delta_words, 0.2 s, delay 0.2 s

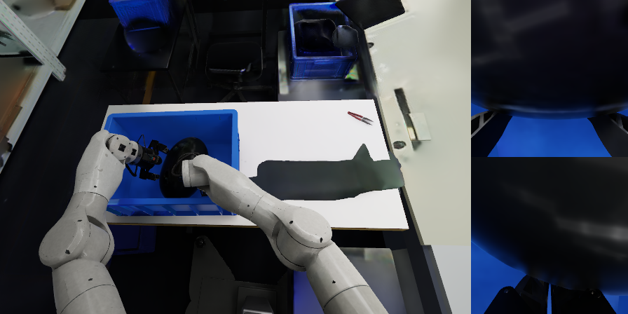R -180 840 327, -17 94 30, -7 -32 95, 0. L -346 836 380, 33 94 12, -28 22 -93, 82. Camera 874, -7 90 43, 100 8 0

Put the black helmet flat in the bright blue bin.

R right 10 up 25 away 10 tipaway 0 L left 11 up 19 away 1 tipaway 0
